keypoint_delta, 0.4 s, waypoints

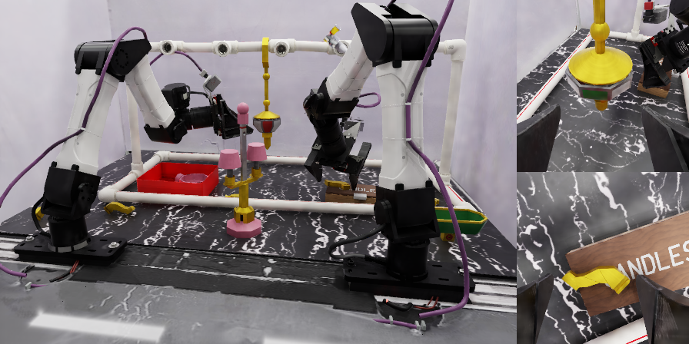R 206 331 944, 36 77 53, 82 1 -57, 92. L -34 206 1046, 98 -11 17, 17 0 -99, 89. Camera 383, 0 31 95, 100 0 0

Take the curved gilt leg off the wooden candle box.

R500500500529500480471500520 L500500500501500495499500504
